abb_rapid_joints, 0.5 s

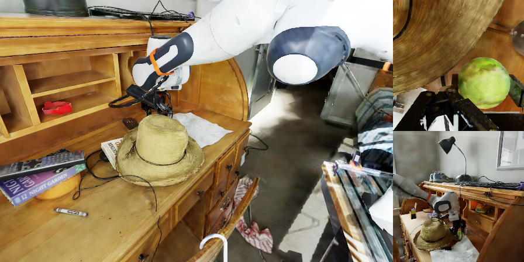R joints 9 67 -41 -66 42 133 69, 770 -241 43, 16 -14 -98, 96 -20 19, 59. Camera 385 461 439, 24 -84 -48, -95 -31 6
MoveAbsJ [9.0,66.8,-40.8,-65.7,41.8,133.5,69.0], vmax, fine, tool0;
g_MoveTo 58.9;

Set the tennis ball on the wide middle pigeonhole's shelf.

MoveAbsJ [23.4,52.7,-47.0,-84.5,36.9,138.3,64.4], vmax, fine, tool0;
g_MoveTo 18.7;
